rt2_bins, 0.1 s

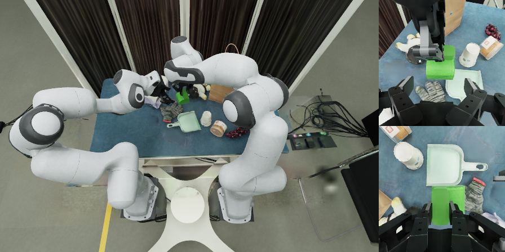R 507 35 204, -13 -6 -99, -37 93 -1, 24. L 474 107 218, 25 -63 -73, -93 -38 1, 80. Camera -196 -7 1159, 46 1 -89, 3 -100 1

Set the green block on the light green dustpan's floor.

0 128 128 128 128 128 128 255 128 128 128 128 128 128 16
